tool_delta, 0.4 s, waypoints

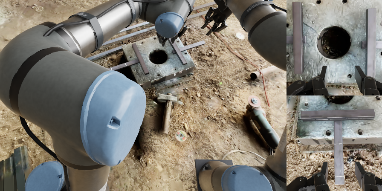R 344 653 667, -46 87 -18, -36 0 93, 46. L 120 599 536, -6 99 16, 93 0 37, 46. Camera 831, 0 92 40, 100 -1 0

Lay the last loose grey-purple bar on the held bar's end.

done
